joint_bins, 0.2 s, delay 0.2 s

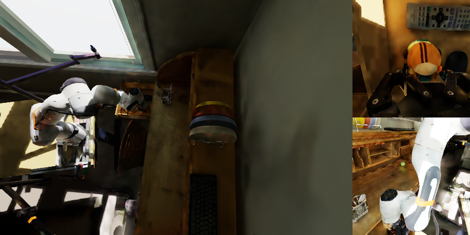R joints 9 50 11 -117 -26 165 52, 495 217 -111, -3 0 -100, 21 98 -1, 71. Camera 739 -320 1270, 3 28 -96, 99 -13 0

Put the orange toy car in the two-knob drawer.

128 128 128 128 128 128 128 93
